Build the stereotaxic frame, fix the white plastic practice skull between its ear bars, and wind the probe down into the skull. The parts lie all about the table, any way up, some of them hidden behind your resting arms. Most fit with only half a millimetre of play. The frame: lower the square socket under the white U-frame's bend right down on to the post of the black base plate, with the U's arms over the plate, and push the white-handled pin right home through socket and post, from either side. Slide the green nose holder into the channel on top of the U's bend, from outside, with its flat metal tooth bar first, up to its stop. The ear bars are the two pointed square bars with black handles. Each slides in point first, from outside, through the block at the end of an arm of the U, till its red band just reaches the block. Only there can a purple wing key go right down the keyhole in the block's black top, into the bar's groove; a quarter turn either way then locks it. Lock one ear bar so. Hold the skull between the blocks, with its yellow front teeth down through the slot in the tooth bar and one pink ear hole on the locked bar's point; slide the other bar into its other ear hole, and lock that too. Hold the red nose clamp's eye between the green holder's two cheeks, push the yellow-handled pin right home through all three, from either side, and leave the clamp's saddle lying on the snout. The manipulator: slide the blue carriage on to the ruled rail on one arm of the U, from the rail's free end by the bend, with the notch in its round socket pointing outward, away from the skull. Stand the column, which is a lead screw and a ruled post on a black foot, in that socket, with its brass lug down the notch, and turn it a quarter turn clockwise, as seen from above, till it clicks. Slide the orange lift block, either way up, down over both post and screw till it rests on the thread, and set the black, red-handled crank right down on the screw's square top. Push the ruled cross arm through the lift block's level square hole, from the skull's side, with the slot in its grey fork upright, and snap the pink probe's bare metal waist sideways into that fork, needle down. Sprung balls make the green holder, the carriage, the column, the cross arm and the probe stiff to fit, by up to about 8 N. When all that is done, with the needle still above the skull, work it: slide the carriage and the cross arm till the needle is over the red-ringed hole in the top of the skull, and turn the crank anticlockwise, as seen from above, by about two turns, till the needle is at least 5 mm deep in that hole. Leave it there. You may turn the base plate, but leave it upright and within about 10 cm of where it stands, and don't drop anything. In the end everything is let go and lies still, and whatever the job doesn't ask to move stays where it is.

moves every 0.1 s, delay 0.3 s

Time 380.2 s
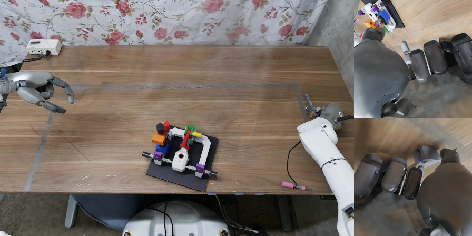C557 R638713396499585553400501496044e598646271 L417654360558573464514535593038e375581272

R500503501
hold
hold
R499500500500500500460
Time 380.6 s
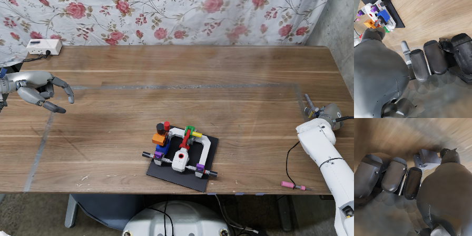C557 R638714396499585553400501496044e598646272 L417654360558573464514535593038e375581272

R499500500500500500460
R500500500500500500481
R500500500500500500481
R500500500500500500481
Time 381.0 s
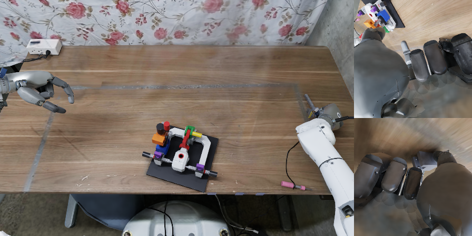C557 R638715396499585553400501496021e598646272 L417654360558573464514535593038e375581272

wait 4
R500496500
R500493500
R501484500
R502478499
R502467500
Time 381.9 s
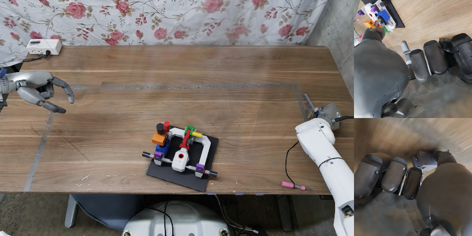C557 R637713397499585553400501496021e598645271 L417654360558573464514535593038e375581272

R501460500
R501473501
R501490501
R500501498
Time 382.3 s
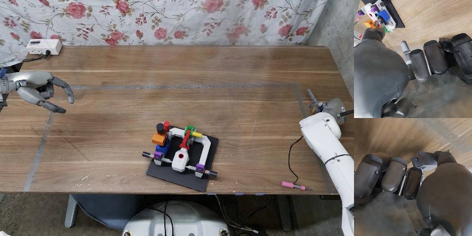C557 R637702396499585553400501496021e601644270 L417654360558573464514535593038e375581272

R500501498
hold
hold
hold
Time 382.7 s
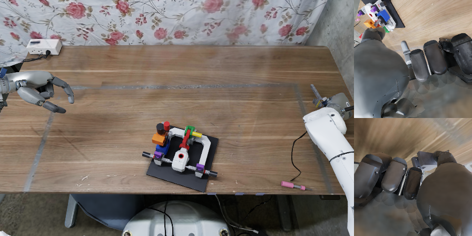C557 R637699397499585553400501496021e603642269 L417654360558573464514535593038e375581272

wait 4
R487498494500497500490 L504499496500504503500
R474496487500493500490 L508499493500509506500
R466496484501491500490 L511497493500511506500
R479497490501495500490 L506497496500507504500
R479497490500495500490 L505498496500506504500
R473494487501493500490 L507498493499509506500
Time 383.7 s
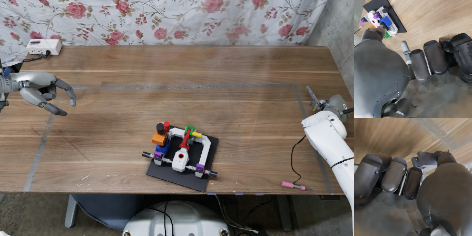C557 R630698392495584553401501489021e605643264 L420654358550576458521537591038e375579273

R466494484501491501490 L510497492499511506500
R479497490500494501490 L507497496500507504500
R480495491501495500490 L506498496500506504500
R473494488501493500490 L508498493500509505500
